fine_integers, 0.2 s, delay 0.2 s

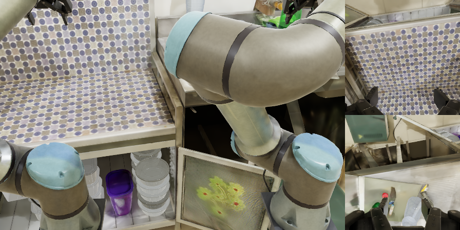R 376 -357 946, 49 5 -87, 0 100 6, 57. L 368 369 953, 47 -1 -88, -2 100 -2, 88. Camera -562 66 1242, 83 -4 -55, -5 -100 0
37640,-35656,94648,158,26279,754,5686,36831,36927,95336,-346,26474,-200,8760

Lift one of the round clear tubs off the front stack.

36856,-27390,87552,325,26547,6734,2713,36831,36927,95337,-346,26474,-200,8760
